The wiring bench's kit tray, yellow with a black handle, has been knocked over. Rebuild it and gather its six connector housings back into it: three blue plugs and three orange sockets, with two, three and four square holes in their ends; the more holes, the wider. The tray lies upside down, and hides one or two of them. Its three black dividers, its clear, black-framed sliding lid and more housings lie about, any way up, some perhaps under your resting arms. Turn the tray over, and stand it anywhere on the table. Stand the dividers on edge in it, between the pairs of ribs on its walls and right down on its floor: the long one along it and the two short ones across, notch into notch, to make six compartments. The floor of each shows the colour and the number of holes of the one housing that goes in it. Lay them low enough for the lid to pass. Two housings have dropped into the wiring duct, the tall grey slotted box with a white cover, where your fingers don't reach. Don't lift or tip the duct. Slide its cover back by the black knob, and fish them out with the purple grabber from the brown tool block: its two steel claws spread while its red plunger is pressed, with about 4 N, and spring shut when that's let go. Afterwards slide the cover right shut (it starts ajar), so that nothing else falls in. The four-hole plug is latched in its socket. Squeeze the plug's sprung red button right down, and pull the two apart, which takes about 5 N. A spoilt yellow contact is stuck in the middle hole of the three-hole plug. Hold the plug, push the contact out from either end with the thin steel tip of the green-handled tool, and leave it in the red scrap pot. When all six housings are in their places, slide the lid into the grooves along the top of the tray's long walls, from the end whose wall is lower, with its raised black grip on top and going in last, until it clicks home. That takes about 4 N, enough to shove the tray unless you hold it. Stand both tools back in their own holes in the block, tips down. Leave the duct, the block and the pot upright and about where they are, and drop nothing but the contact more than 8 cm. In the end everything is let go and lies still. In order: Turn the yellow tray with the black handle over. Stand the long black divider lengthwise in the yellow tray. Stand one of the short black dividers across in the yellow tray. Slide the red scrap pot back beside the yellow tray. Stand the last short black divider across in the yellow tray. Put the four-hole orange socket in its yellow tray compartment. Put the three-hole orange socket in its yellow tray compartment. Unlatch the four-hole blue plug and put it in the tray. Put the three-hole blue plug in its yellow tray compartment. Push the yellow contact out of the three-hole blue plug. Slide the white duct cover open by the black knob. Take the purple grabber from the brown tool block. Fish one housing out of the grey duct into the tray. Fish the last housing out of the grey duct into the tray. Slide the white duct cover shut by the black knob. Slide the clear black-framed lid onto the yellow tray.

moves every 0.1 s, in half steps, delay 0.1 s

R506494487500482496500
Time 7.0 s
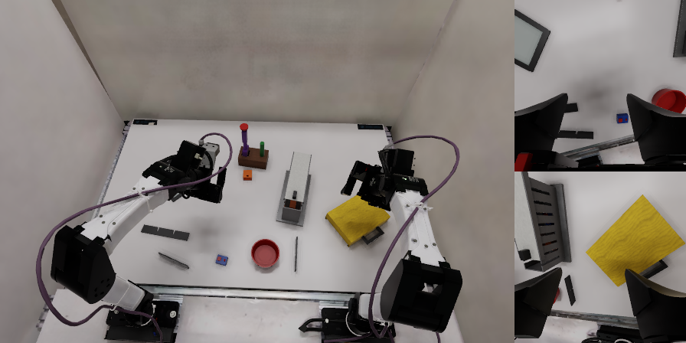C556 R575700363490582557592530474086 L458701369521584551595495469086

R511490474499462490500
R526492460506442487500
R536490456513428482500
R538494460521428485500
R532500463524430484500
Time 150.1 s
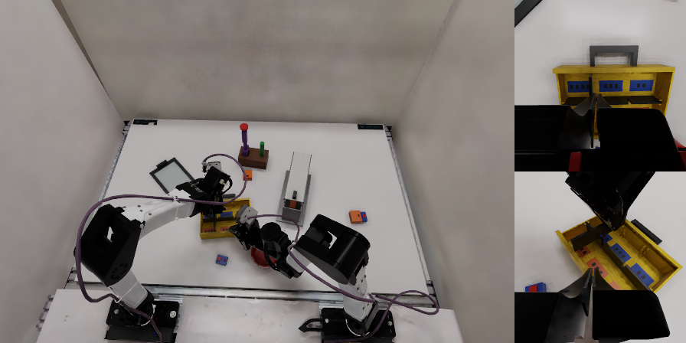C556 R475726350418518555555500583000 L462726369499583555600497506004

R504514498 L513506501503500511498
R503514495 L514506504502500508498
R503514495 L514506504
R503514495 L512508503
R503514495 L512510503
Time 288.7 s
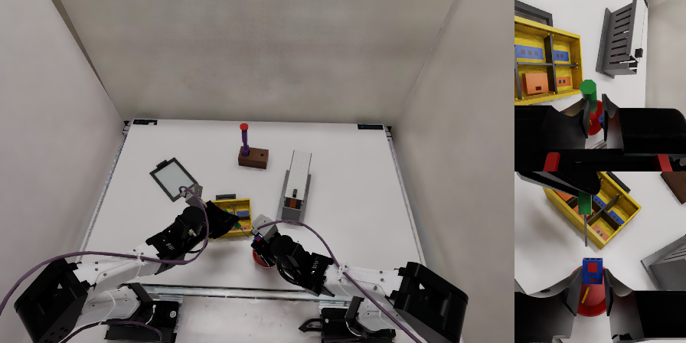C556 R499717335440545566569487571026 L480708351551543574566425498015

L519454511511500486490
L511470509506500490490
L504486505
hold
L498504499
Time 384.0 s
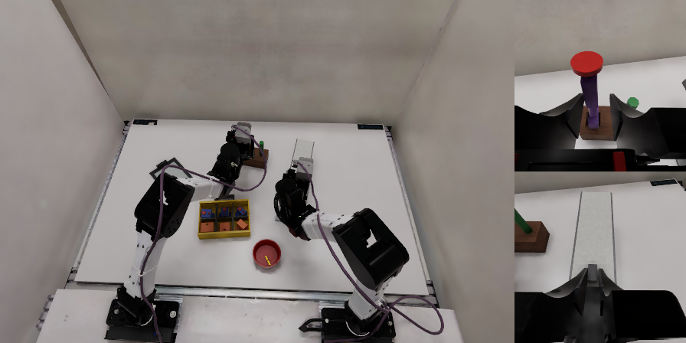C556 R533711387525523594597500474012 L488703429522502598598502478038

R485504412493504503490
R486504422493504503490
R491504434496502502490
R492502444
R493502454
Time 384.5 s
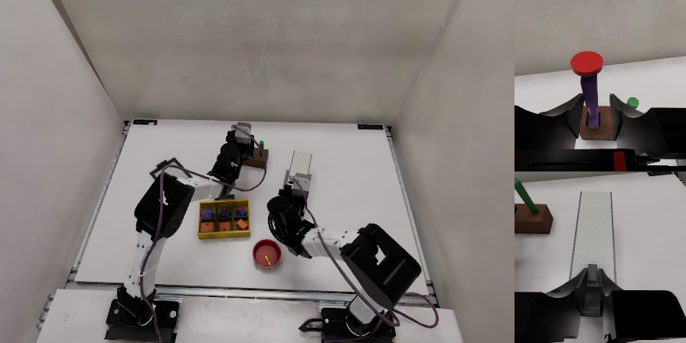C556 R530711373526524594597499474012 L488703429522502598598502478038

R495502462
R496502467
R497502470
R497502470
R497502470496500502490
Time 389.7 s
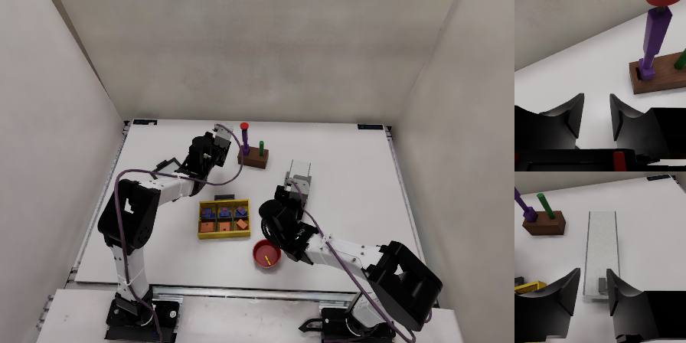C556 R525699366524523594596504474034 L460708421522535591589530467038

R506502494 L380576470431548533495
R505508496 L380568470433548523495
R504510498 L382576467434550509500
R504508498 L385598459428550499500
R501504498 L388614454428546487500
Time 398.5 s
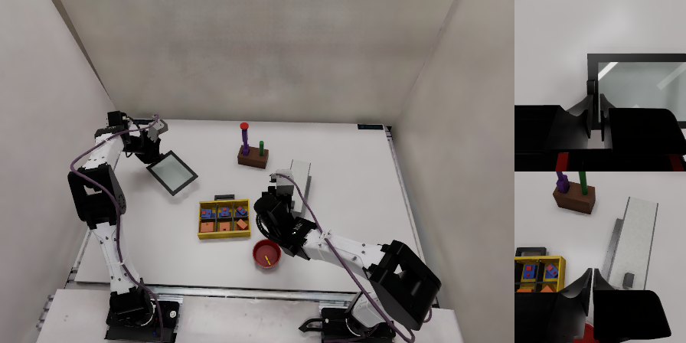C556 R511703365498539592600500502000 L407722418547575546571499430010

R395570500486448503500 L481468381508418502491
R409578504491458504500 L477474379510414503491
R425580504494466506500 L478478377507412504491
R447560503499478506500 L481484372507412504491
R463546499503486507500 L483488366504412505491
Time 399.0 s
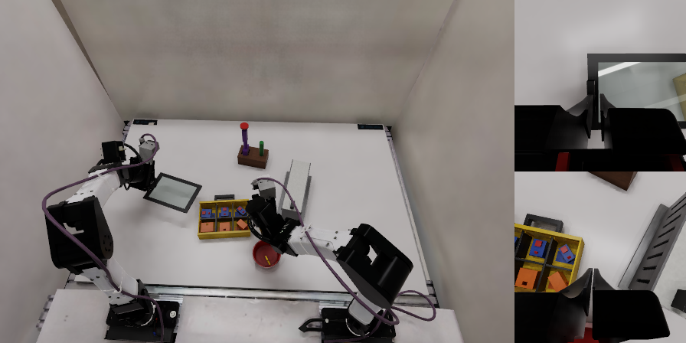C556 R500720365480550584597499524000 L407719388523578558594497467010

R471532501505490508500 L483494361504412505491
R474526501505492508500 L481498358503412507491
R474526501504492505500 L482500375504422505491
R475526499504494505500 L483504385502432504491
R473524498502494504500 L484518422502450504491
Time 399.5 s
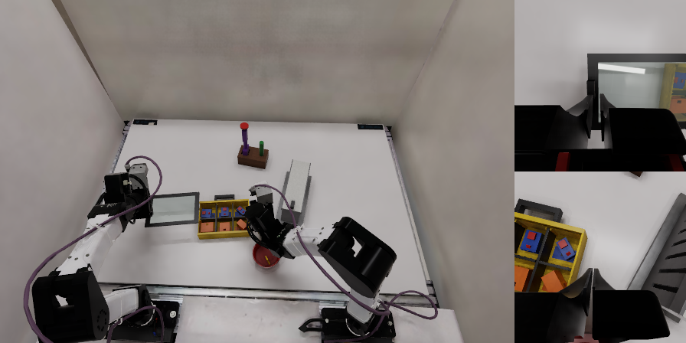C556 R498728365478550583596499526000 L408715362496577564600498509010

R473522495502494504500 L483532450501464505491
R476512497502494504500 L485550470497478505491
R479502499504496505500 L485556479496484507491
R483494501504496505500 L485540491499488506491
R484494500504496505500 L486524501505490508491
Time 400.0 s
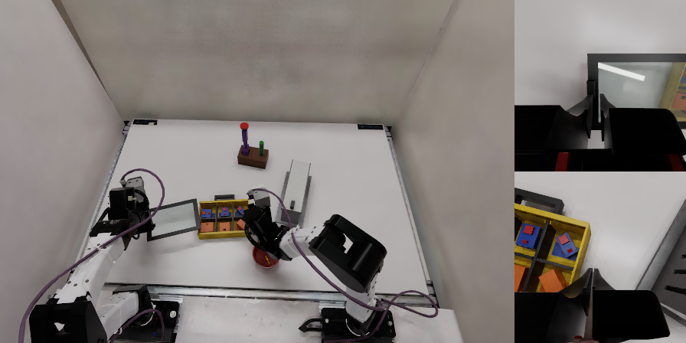C556 R496732365477551583596499528000 L409720352488579561597498522010

R486496501 L486512508508492507491
R487496499 L486510508508492507491
R488498500 L487510506506492506491
R492500498 L486510503505492508491
R496502500 L489508503503494507491
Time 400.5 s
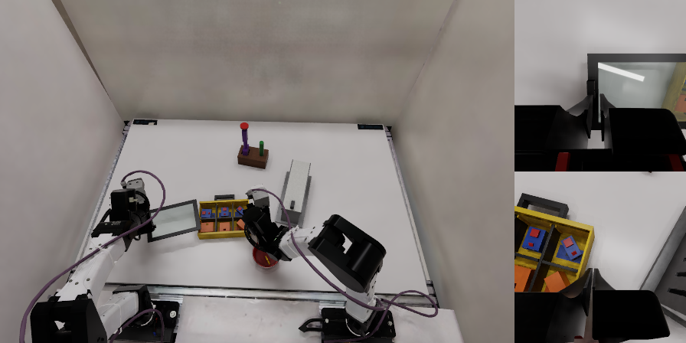C556 R495731365475549584596500528000 L408721352487578561597498524010

L491504504504496505491
L494500506
L497498505
hold
hold
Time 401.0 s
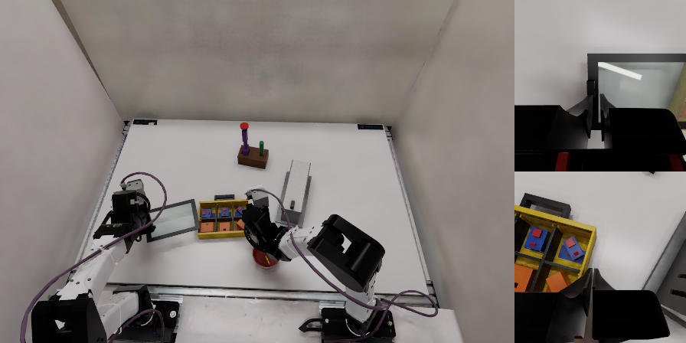C556 R494732365474549583596501529000 L407722353483576562597500526010

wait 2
L499506502
L496512502503500499491
L496512502
L497516501
L497514501501500498491
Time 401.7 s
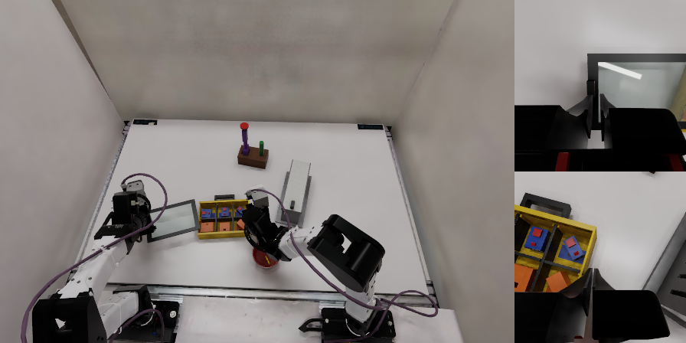C556 R494732365474549583596501530000 L407724353483576563597500526010

L497516501
L497514498
L498510499
L497504501
hold
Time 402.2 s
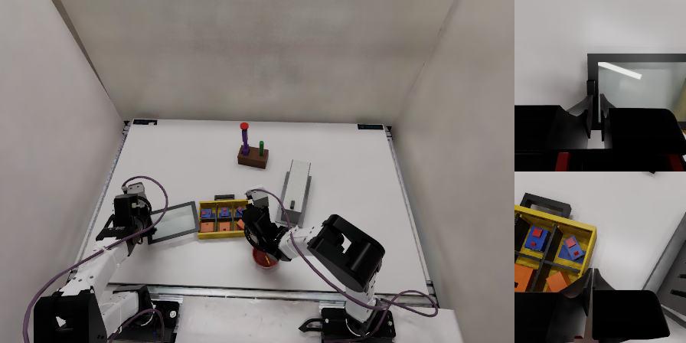C556 R494732365474549583596501530000 L407726353483576563596500526010

hold
hold
hold
hold
hold
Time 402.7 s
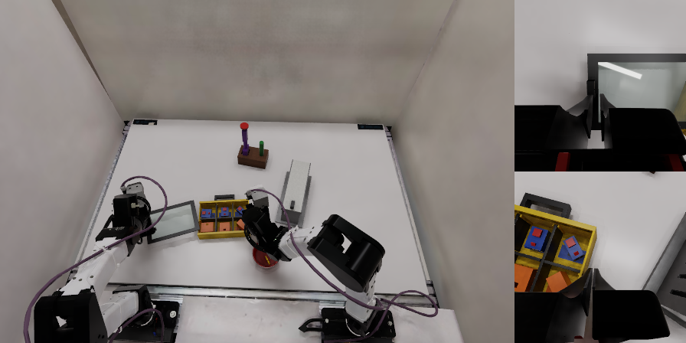C556 R494732365474549583596501530000 L406726353483576563596500527010

hold
hold
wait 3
L502500501499504502491
L502500501498508503491
L503500502498510503491
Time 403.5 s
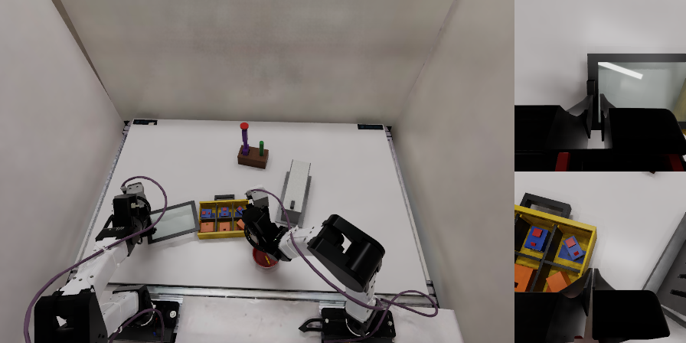C556 R494732365474549583596501530000 L406726353484576563597499526010

L505500503500510504491
L505498503501508503491
L504498505501508503491
L505498503501508503491
L505498503501508503491
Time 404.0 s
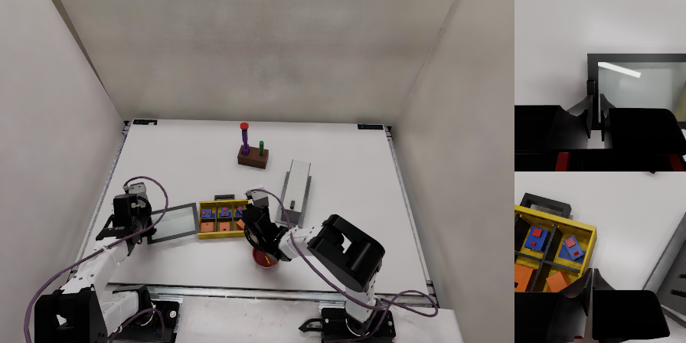C556 R494732365474549583596501530000 L407726353485576563598501522010

L504502500499508502491
L504504500499506502491
L505508499
L505512496
L505510496
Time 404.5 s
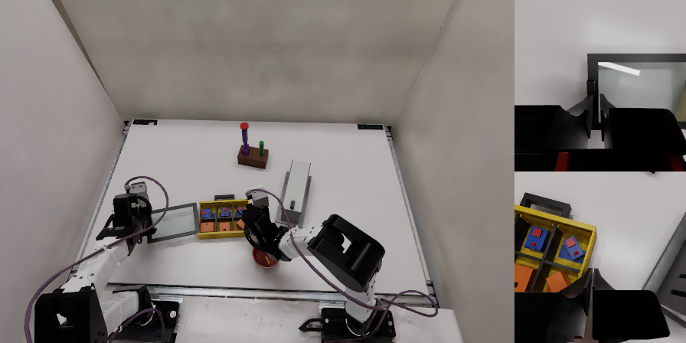C556 R494732365474549583596501530000 L407726354486575564598502520010

L504504498
L503504495
L503504495
L503504495
L500504496
L500504496
L499504495
L500504496
L499504495
L499504495
L500504496
L499504495
L499504495
L500502496
L500502496
L500502496
L500502496
L500502496
L500502496
L500502496
L500502496
L500502496
L499502497
L499502497
L502502497497502501491
L502502497497504501491
hold
L502500497497506501491
L500498496
L500496496
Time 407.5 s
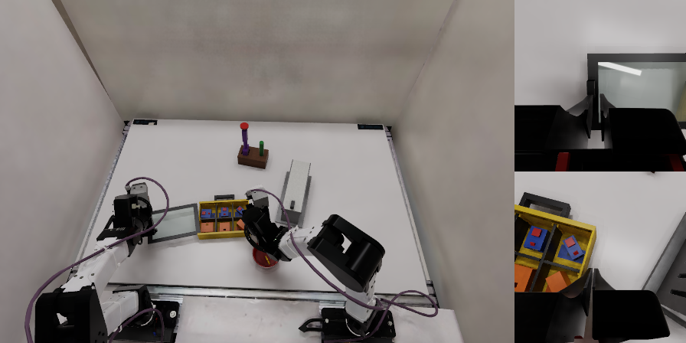C556 R494732365474549583596500530000 L407727354487575564598502518010

L500492500
L501488503
L500488504
L500488507
L499488509
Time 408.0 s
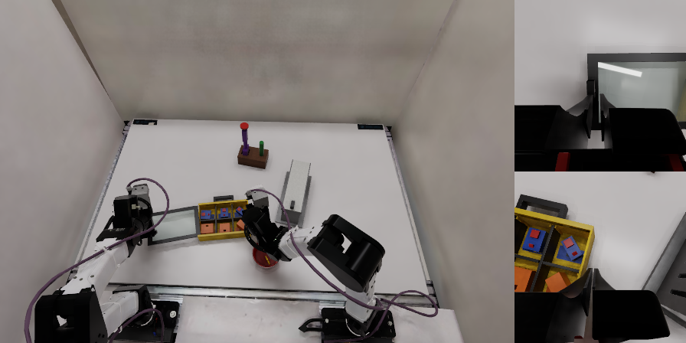C556 R494732365474549583596500530000 L407727353488576563599502517010

L499488509
L499488509
L499488509
L499488509
L501490510
L501490510
L501492510
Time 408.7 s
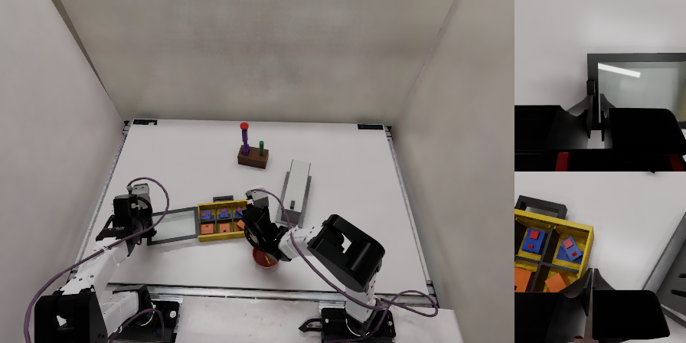C556 R494732365474549583596500530000 L407727352488577562599503515010

L501492510
L501492510505498499491
L501494510505498499491
L501494510
L501494510
L502494508
L500494507
L499494509
L498494508
L500494507
L500494507
L500494507
L499496506
L500496504
L500496504
L501496503
L501496503
L500500500501496498491
L500502496
L501504491502494497491
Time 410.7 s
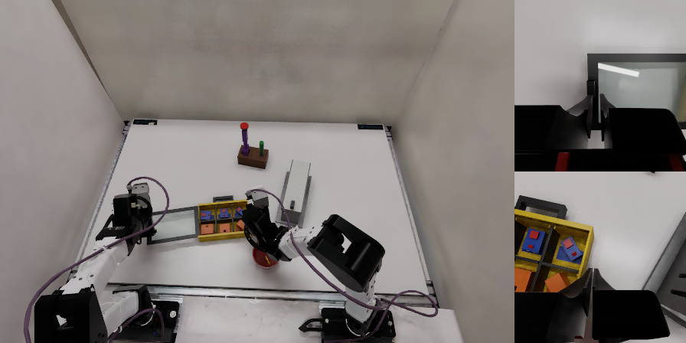C556 R494732365474549583596500530000 L407726353488577563599503516010

L500508488502494497491
L506508487502496497491
L509512485
L514514488
L518516490
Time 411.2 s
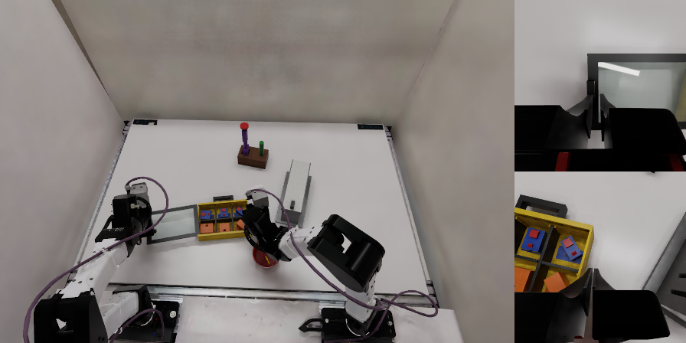C556 R494732365474549583596500530000 L407726353487576564598502518010

L520514494499500497491
L518512494
L518512494499502497491
L519512495
L523512497500504496491
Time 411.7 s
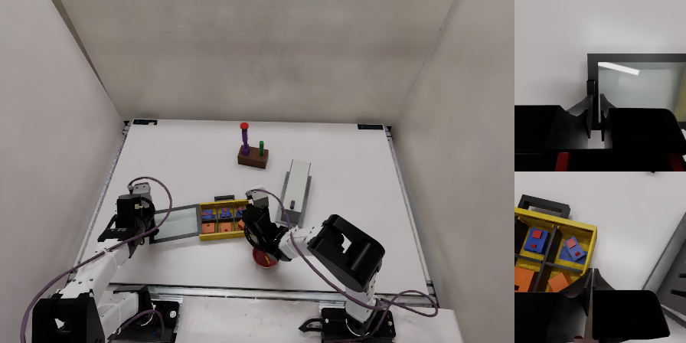C556 R494732365474549583596500529000 L409725353486575565598502518010

L527510498500506496491
L529512501499510495491
L532514505497512493491
L534516506497514493491
L535514507497516493491
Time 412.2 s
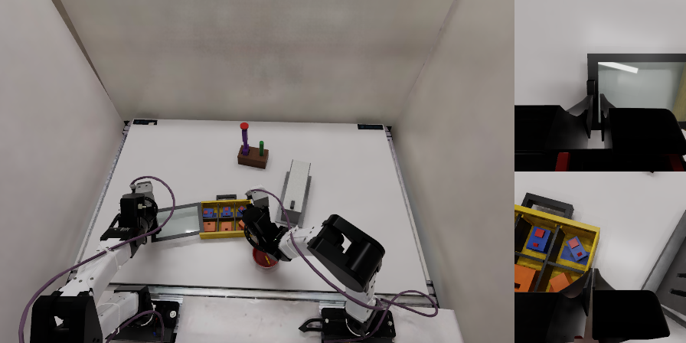C556 R495732365475549583596500529000 L411725354486574566598503518010

L537508508498516492491
R494498499 L539510509497518493491
R494498499 L541510509495520492491
R494498499 L540508508495520492491
R492496498 L538508502494520494491
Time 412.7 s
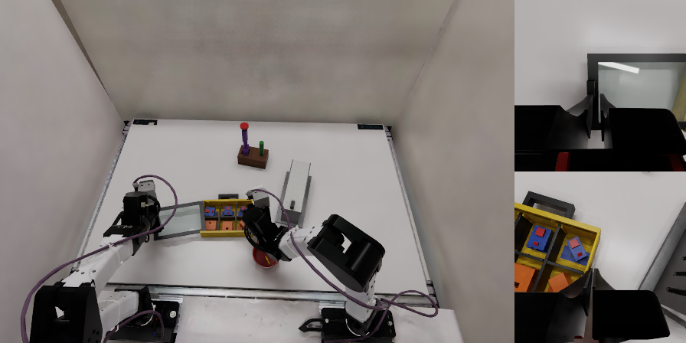C556 R496732365476549584596499528000 L412726357487574566599502517010

R489496498 L536508498494520494491
R491496499 L535508496494520494491
R491496499 L535508496494520494491
R489496498 L535508496494520494491
R490496497 L534508495494518494491
R490496497 L534508495495518492491
R489496498 L534508495495518492491
R492496498 L527508498495518492491
R491496499 L521508501495516492491
R491496499 L515508502495516492491
R489496498 L510508503496514491491
R489496498 L504508505497514493491
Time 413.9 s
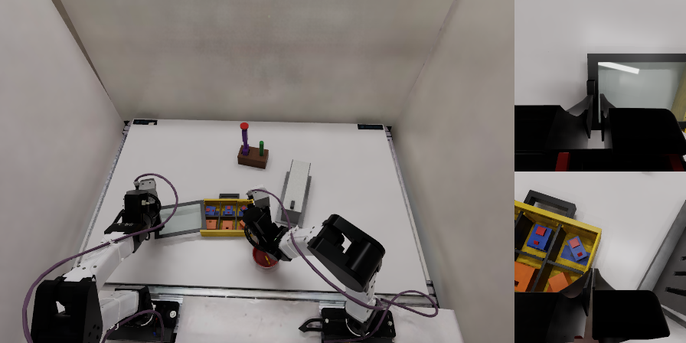C556 R496732365477549584596499528000 L412727358488574566599502516010

R491496499 L501506505497512493491
R492496498 L496504507498512496491
R492496498 L493502508499510497491
R494496499 L496500511499514497491
R499496502 L499498513501516498491
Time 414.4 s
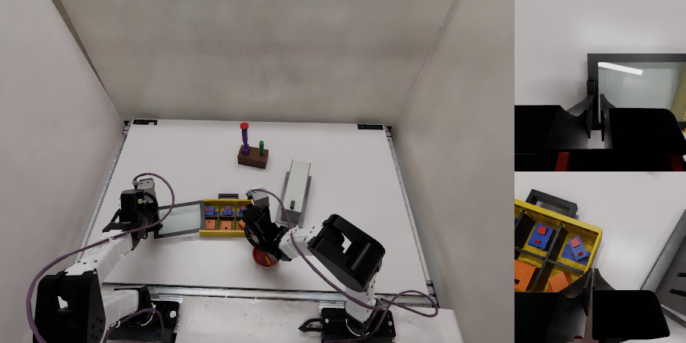C556 R495732365474550583596500529000 L411728359492575565599499514010

R502496501 L500496516500518500491
R503496502 L501496517502518501491
R503496502 L501494517502518501491
R505496503 L502496515500518500491
R505496503 L502496515500518500491
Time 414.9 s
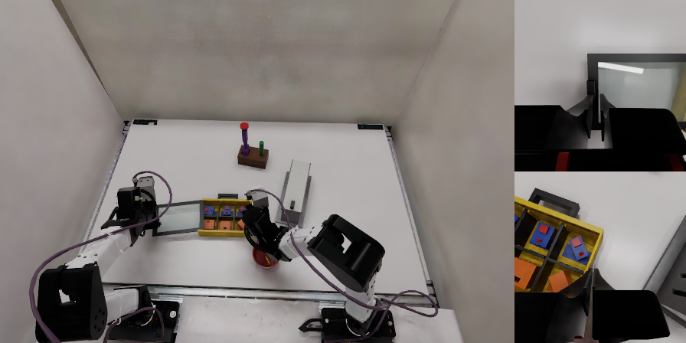C556 R494732364473550583595501530000 L411728361495575566600499509010

R503498502 L501496514500516500491
R505498503 L501496510500514500491
R505498503 L499496506500510500491
R507500504 L495496504502506501491
R507500504 L495496504
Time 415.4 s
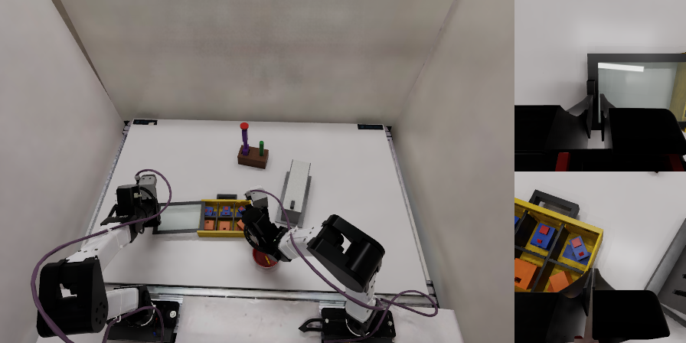C556 R494732364473549583595501531000 L411728363500576565600498502010

R507500504 L495496501
R507500504 L493496503
R507500504 L495496501
R507500504 L496496502
R507500504 L498496503
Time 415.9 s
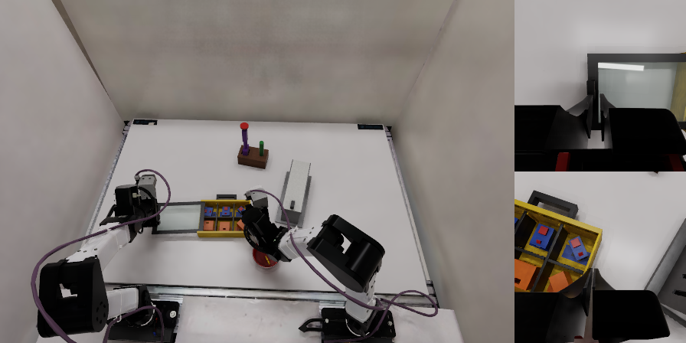C556 R494732364473549583595501531000 L411728363501576565600498501010

R505500503 L499496502
R505500503
R503502499
R503502499
hold
L510498503500500500491
L520496505500502500491
L528496508
L533496508499502502491
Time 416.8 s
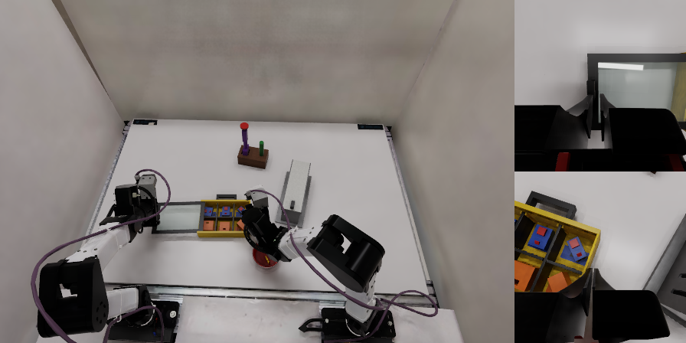C556 R494732365474549583595500530000 L411727363501575566600499500010

L547500503
L557504499497494498491
L566506495497492498491
L567506494498490496491
L564506494498488496491
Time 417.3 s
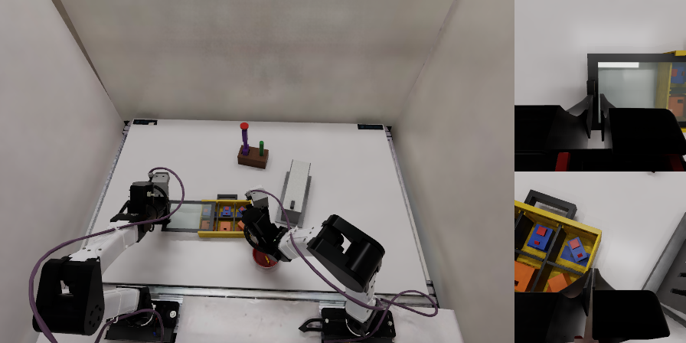C556 R494732364474549583596500530000 L421726364503575567600501495010

L563506496498488496491
L565504497497488498491
L565504497498488499491
R497498501 L565502497498490499491
R496498500 L562502498499490497491
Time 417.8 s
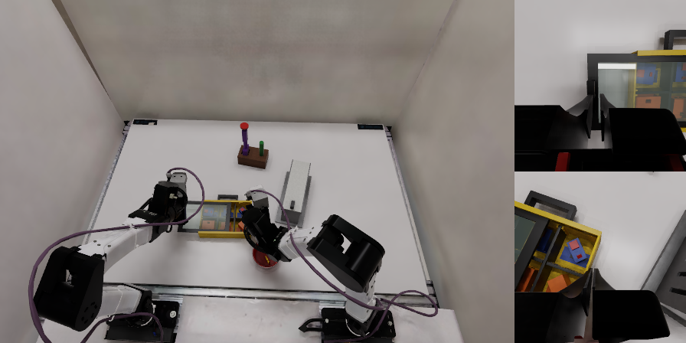C556 R495732364475549583596499529000 L435727364503575566600500495010

R496498500 L559500498499490497491
R496498500 L557500499501490498491
R496498500 L547498500502492497491
R496498500 L537496501503494495491
R496498500 L528494503501494494491
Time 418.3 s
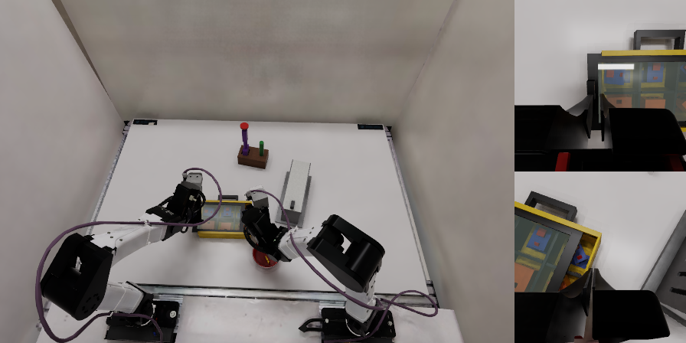C556 R495732364475549583596499529000 L446727364504576565600499494010

R497498501 L529492506502494492491
L534490506503496490491
L535488507506496490491
L538486507506496490491
L541486509507498488491
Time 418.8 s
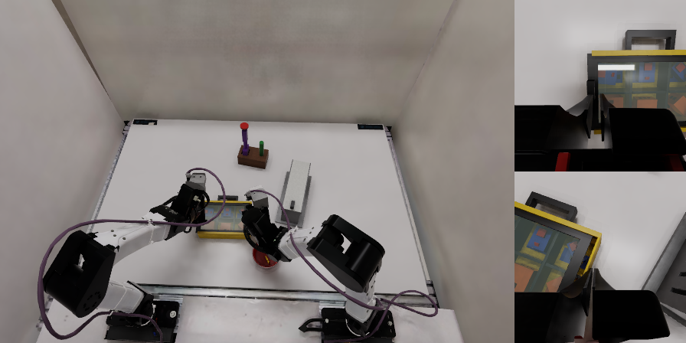C556 R494732364474550583595500530000 L449727363505576565600498494010

L542484511506498487491
L547482512507500485491
R497498501 L545482511507500485491
R496498500 L548482510508502484491
R492498498 L552480510508502484491
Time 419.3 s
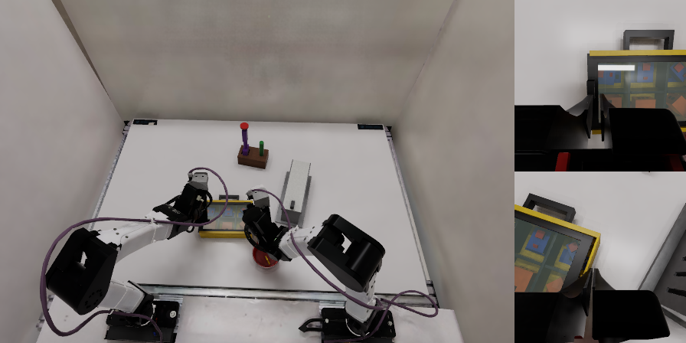C556 R496732365476549584596499528000 L451727364505576565600498495010

R492498498 L555480510509502482491
R492498498 L559478510509504482491
R492498498 L559478510509504482491
R492498498 L558476512510504480491
R492496498 L558476512510504480491
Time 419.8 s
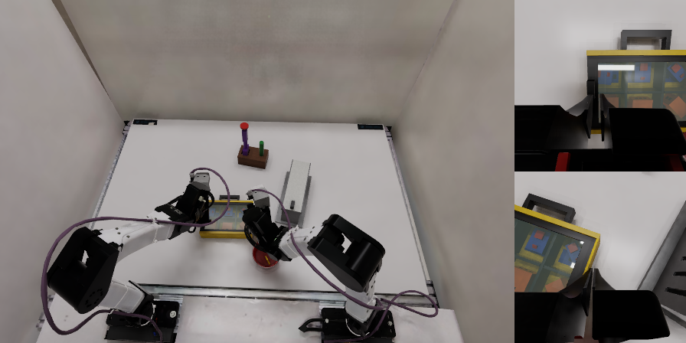C556 R496732365477550584596499528000 L452727363505576565600498495010

R489496498 L556478512508504479491
R489496498 L556476512508504479491
R489496498 L556476512508504479491
R489496498 L556476512508504479491
R489496498 L556478512508504479491
R489496498 L556478512508504479491
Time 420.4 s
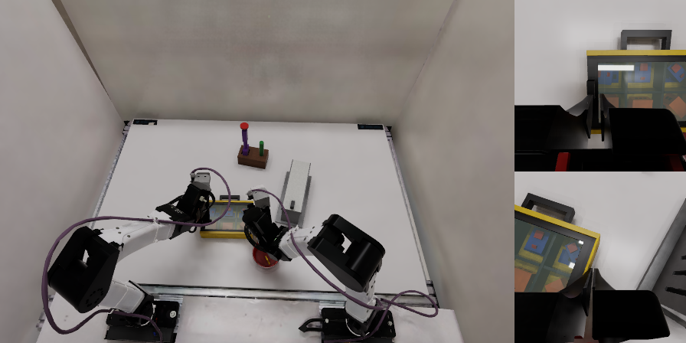C556 R496732365477550584596498527000 L452727363505576564600498495010

R489496498 L556476512508504479491
R496496500 L542480511508504484491
R500494500 L532484510507502488491
R505496499 L521488508507500492491
R510496499 L513490506506500494491
R514496499 L507494504505500499491
R522496499 L499496502504498500491
R522496499 L499496502
R521496501 L501496503
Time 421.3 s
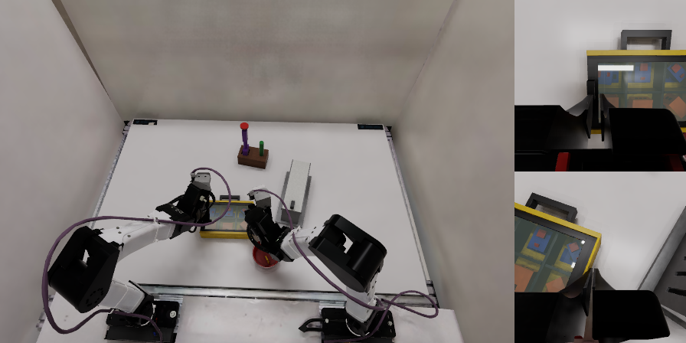C556 R496732364473549583595501530000 L452727363505576564600499494010

R520498502 L501496503505498499527
R519498504 L501496503505498499527
R519498504500504496500 L501496503505498499525
R519498504500504496500 L490502497
R519498504500504496500 L486506492499496506500
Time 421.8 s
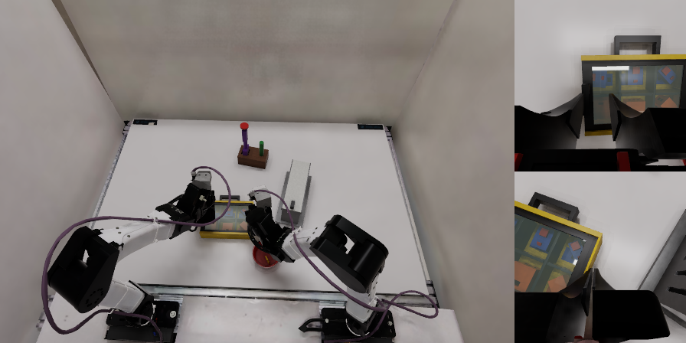C556 R496732364472549583595502531000 L454726365508574566600495493036

R517502503500504496500 L486510489499496506500
R516506500500504493500 L486512489496496507500
R519494495496504491500 L483498485493496508500
R520476494496504488500 L484486481492498509500
R520452494495504490516 L485466482491500507500
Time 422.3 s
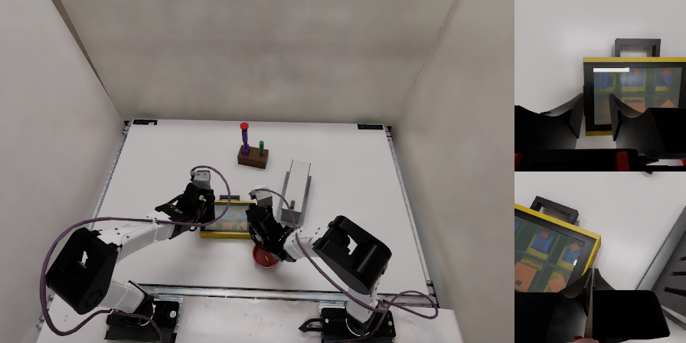C556 R497730364472549583595502531000 L453725365507574567600496495036

R515434498496504491516 L493448489494500506500
R507424504499504495531 L498438499499500502500
R501420510501504498518 L502440501
R503450507499504495512 L498466496
R507478504497504493500 L497484493495500504500
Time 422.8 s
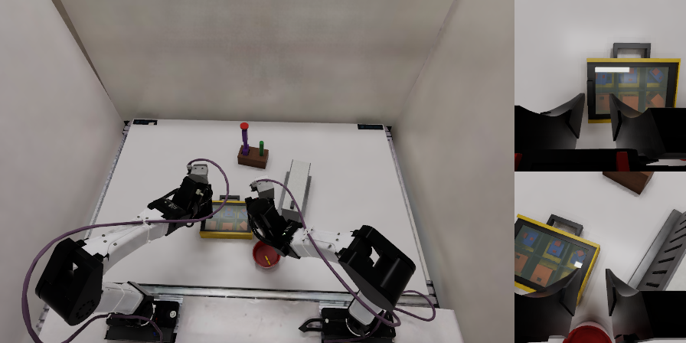C556 R497716364471547583595503531031 L453715365506573568600496495036

R508502502495504492500 L495500492495500504500
R508508502495504492500 L495502492
R505504503497504493500 L497500493
R504502505497502493500 L497500493
R503500507 L498500496
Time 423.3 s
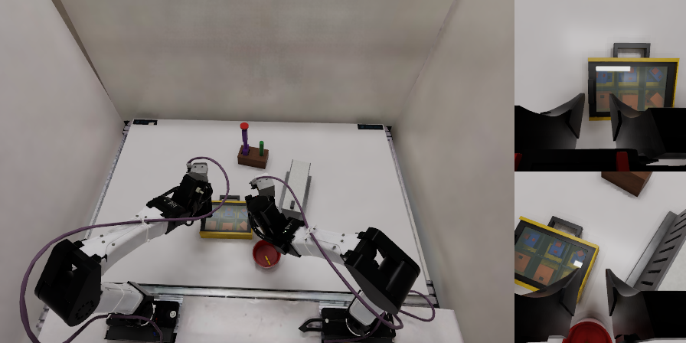C556 R498714364472549583595502531032 L453714364505574567600497495036

R501500505
R502504504 L502496501
R502508501 L502494504
R500508500 L502494504
R500506500 L502498504
